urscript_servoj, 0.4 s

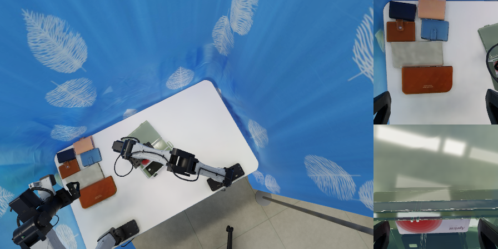R joints 47 139 119 -77 -3 33, 293 23 35, -12 -4 -99, 25 -97 1, 91. L joints 9 78 96 -84 9 8, 279 328 300, 43 -10 -90, -3 -100 10, 98. Camera 106 -144 1192, 20 -9 -97, -46 -89 -1
servoj([0.8286, 2.4297, 2.0845, -1.3388, -0.0587, 0.5760]) # right
rq_move(18) # right
servoj([0.1595, 1.3647, 1.6751, -1.4610, 0.1638, 0.1314]) # left
rq_move(0) # left

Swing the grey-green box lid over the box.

servoj([0.8215, 2.3006, 2.0878, -1.4255, -0.0309, 0.5696]) # right
rq_move(19) # right
servoj([0.0103, 1.4985, 1.3924, -1.1735, 0.5593, -0.1637]) # left
